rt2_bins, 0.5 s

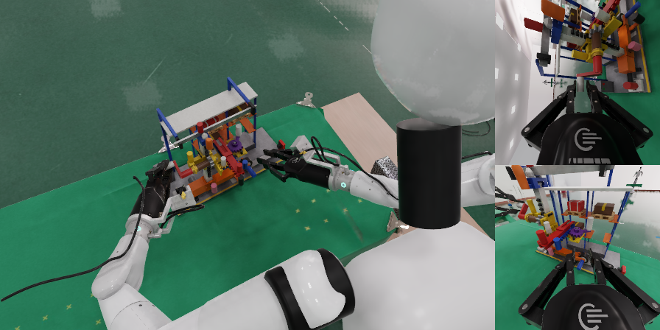R 532 -9 158, 81 50 -32, 53 -85 0, 32. L 578 270 216, 81 -48 -33, -40 -5 -91, 25. Camera -133 351 1196, 52 -24 -82, -42 -91 0

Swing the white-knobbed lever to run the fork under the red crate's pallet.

0 166 134 152 139 111 116 173 128 128 128 128 128 128 192
